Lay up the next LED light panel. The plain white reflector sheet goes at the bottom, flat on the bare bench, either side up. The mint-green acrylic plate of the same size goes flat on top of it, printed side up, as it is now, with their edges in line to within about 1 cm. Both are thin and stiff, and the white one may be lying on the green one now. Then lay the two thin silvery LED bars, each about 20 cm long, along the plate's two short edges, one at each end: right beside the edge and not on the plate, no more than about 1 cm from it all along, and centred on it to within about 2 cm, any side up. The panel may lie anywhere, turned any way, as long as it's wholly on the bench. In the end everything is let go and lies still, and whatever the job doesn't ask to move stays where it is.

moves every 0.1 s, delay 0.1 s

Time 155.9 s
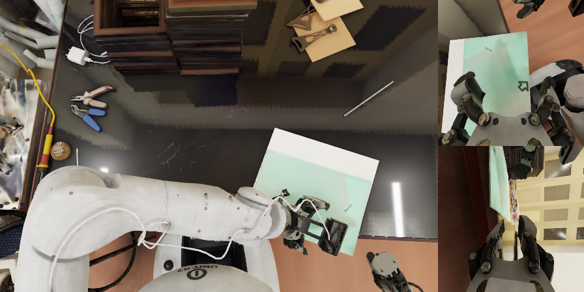C579 R598684216452504588508401509028e584627125 L564684233576563485467517407119e449601247

R516475515491511507500e500461504 L500515504e498517505
R510483511492507504500 L499512502499500499500
R509485514493507506493 L500510503
R514483522491511510493 L500512503
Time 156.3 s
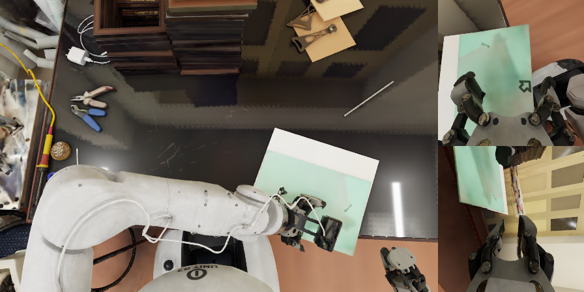C579 R604676221463510592519403518028e583615126 L564689234576563485467518407119e449605248

R513483527490511511495 L501510504
R511487528491510511500 L501506505
R511488529491510512500 L503502507
R510488530491510512500 L503501508
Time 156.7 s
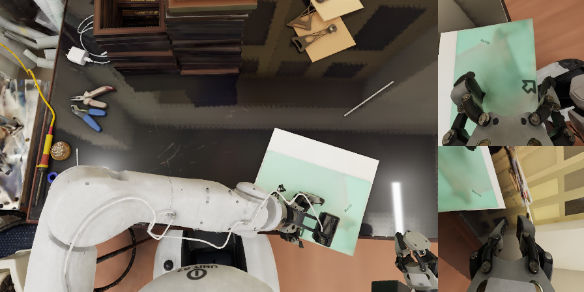C579 R611670232477517596539411525022e584606129 L565692236576563485467518407119e450608249

R510488530491509512500 L503500509
R510489530491509512500 L503500509
R511489530491510512500 L503501511
R510488530491510512500 L504501512
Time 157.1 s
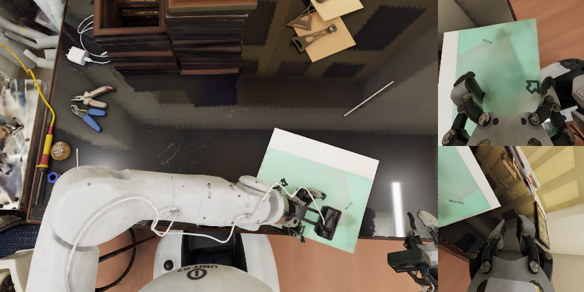C579 R616665244489527596559424528022e587600133 L566692239576563485467517407119e451608249

R509488530491509512500e511484516 L504501514
R509488530491509511500e513485517 L505501515
R509490530490510511500 L505502516
R508491530491510511500 L505502517
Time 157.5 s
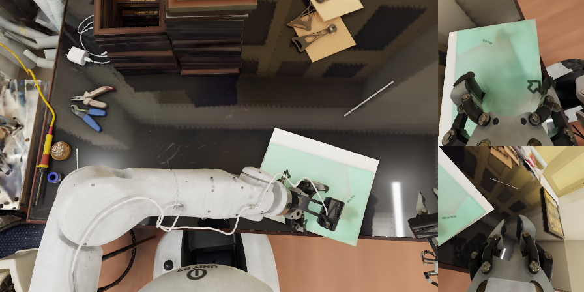C579 R622661256499538592577441526022e591594139 L568692244577562484467517407120e452610248

R506493530491510511500 L504502517
R506495529491511511500 L504502517
R503497529492512510500 L503502515
R502500529492513510500 L503502514
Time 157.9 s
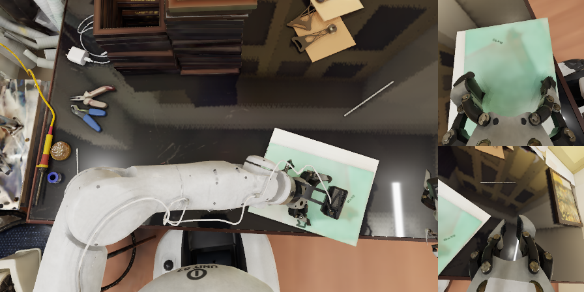C579 R625658268507550586589459517022e598591147 L571691250577562484467517407120e454611248

R499503528492513510500 L502503512
R498504528493513509500 L501503510
R495507527493513509500 L499502504
R493510526493514509500 L497500499
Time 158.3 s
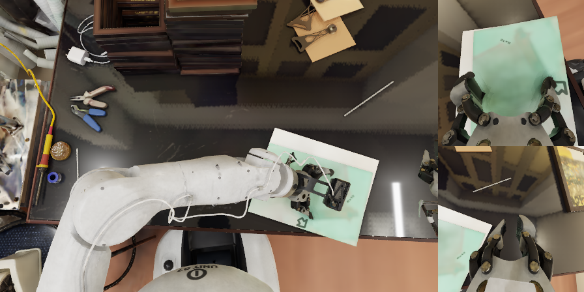C579 R626660279516561578596473501022e607591157 L572691254577562484467517407120e456612248

R491511525493515508500 L496494497
R490512525493514508500 L497489497
R490512526493514509500e525522541 L499481497
R491513526493515509500e523526544 L499477496
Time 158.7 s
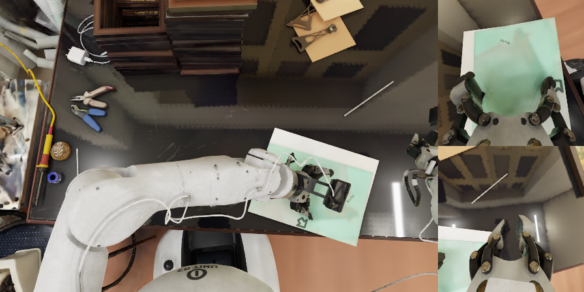C579 R624664288525571566597484480022e616596172 L571689253576563485467517407120e455610248

R490512527494515509500 L499479496
R490513526493515509500 L499484497
R490514525493515509500 L499491498
R490514525493515509500 L499496499
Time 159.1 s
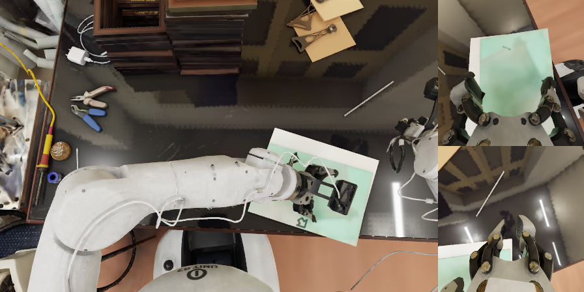C579 R622669298530580552591492459022e623606190 L571682253577563485467518407120e453606248

R491515525493515510500
R492518524493517510500
R492520525491518511500e479470553
R490522528490519510500e469460559
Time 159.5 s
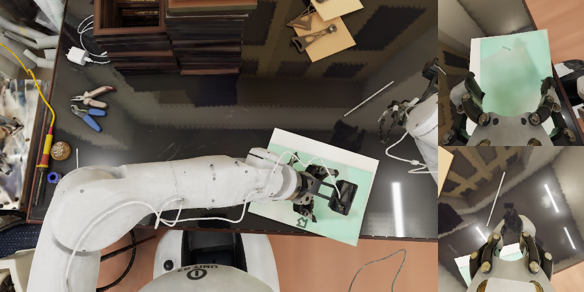C579 R619672307528587539581500442022e623611207 L571681252576563485467518407120e453606248

R492519527490518507500e465468557
R496517523491516506500
R500510513495509503500
R500511510496506502500
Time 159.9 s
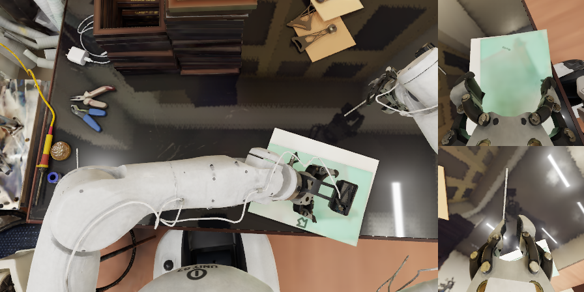C579 R615678317525594523566501425022e611600227 L571681252576563485467518407120e453606248

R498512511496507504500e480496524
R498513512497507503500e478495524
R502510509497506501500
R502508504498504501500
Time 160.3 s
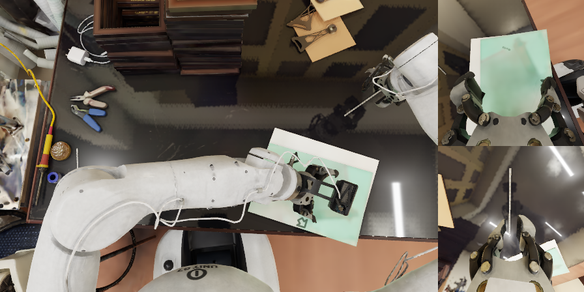C579 R614682321522596517559501419022e604599235 L571681252576563485467518407120e453606248

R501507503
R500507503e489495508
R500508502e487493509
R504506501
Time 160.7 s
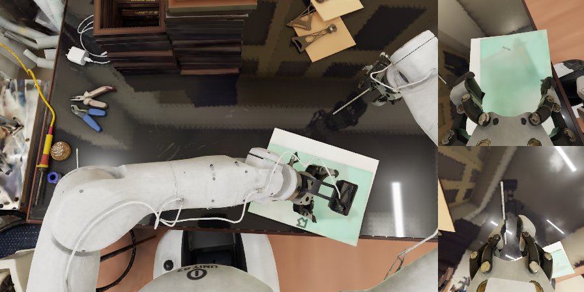C579 R614685323520597515557501418022e601599239 L571681252576563485467518407120e453606248

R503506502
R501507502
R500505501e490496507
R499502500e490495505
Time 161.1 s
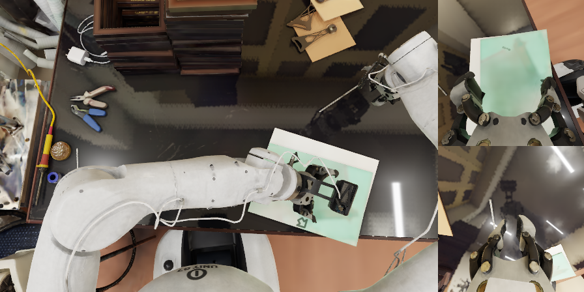C579 R614688324521597515557501418022e598599241 L571681252576563485467518407120e453606248

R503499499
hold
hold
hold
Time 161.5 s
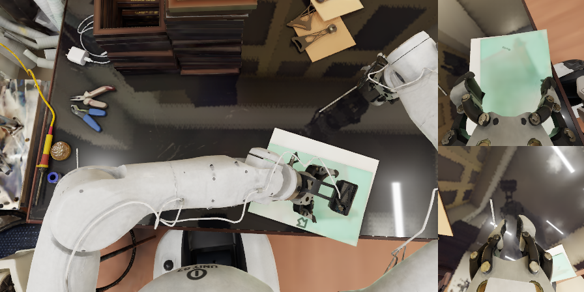C579 R614688324522596515557500418022e596597242 L571681252576563485467518407120e452605248

L494505492501499501500
L488510484501499503500
L486513479501500503500
L487513483501500503500
L489512485
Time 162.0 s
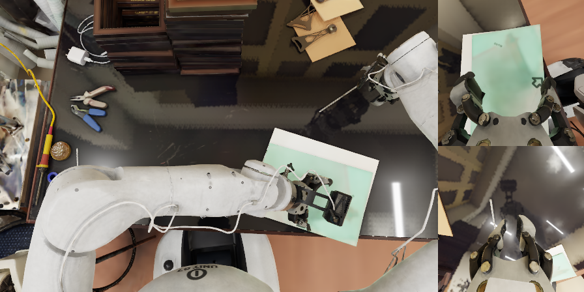C579 R614688324522596515557500418022e596597242 L567685246575565486468518407120e451604248

L493508491
L496509496
L498510499
L498511498e498510503
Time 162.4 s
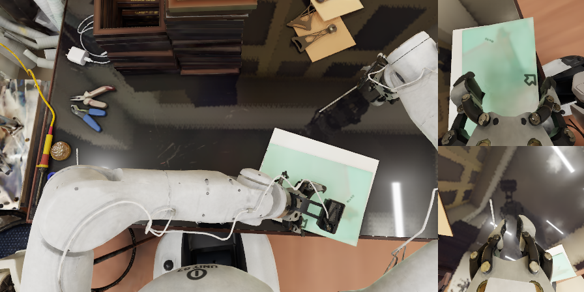C579 R614688324521596515557500418022e596597242 L564688243574566487467518407120e450604248

L499509497500500501500e498510503
L499506498
L501504500
L501506501
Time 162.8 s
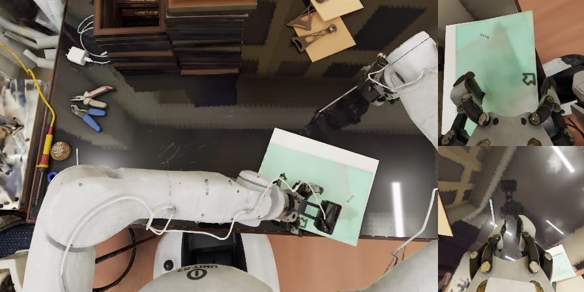C579 R614688324521596515557500417022e596597242 L564691243573567487467517407120e450607249

L501507501
L500507501
L500504501
L500502501
